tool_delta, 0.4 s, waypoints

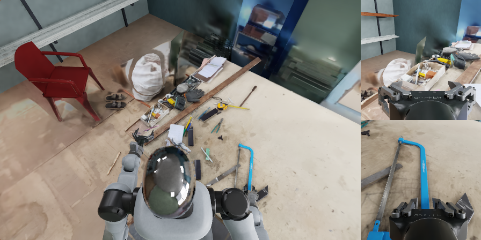R 421 1203 329, 33 66 68, 94 -17 -29, 33. L -246 1117 690, 15 28 95, 99 -3 -14, 102. Camera 1220, -1 83 56, 100 1 0

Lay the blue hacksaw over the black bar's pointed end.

R498500501500500500489
